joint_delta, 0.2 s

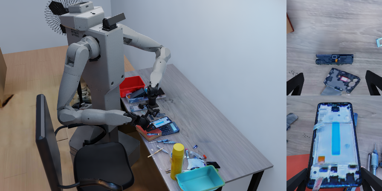R joints 0 -32 22 107 -4 -33 45, 497 -75 95, 34 71 -62, 90 -44 -1, 74. L joints 48 46 -86 -113 -30 36 75, 387 95 48, -1 0 -100, -84 54 1, 87. Camera 1248 -1262 1309, -47 68 -56, 82 57 0

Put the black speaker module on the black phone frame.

R500498498500499504501484 L486497493511492502478501
